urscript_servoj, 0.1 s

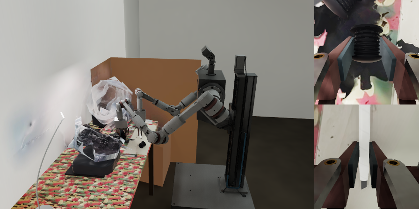R joints 142 -109 -100 -68 -4 122 90, 553 -73 18, 1 0 -100, -94 -33 -1, 12. L joints -134 -97 132 -73 -41 90 36, 663 14 35, 4 -43 -90, -99 -10 0, 32. Torso joints 430. Base. Head 0 46. Camera 184 1813 955, 12 -93 -34, -99 -12 0
servoj([2.4845, -1.8964, -1.7457, -1.1917, -0.0653, 2.1329, 1.5630]) # right
rq_move(214) # right
servoj([-2.3350, -1.6982, 2.2987, -1.2822, -0.7080, 1.5699, 0.6247]) # left
rq_move(149) # left
set_torso([0.430])
set_base([0.000, 0.000, 0.0000])
set_head([-0.0001, 0.7975])

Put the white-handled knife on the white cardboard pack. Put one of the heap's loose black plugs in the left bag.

servoj([2.4972, -1.8703, -1.7862, -1.1868, 0.0027, 2.1352, 1.6018]) # right
rq_move(255) # right
servoj([-2.3360, -1.6982, 2.2988, -1.2822, -0.7084, 1.5696, 0.6247]) # left
rq_move(255) # left
set_base([0.000, 0.000, 0.0005])
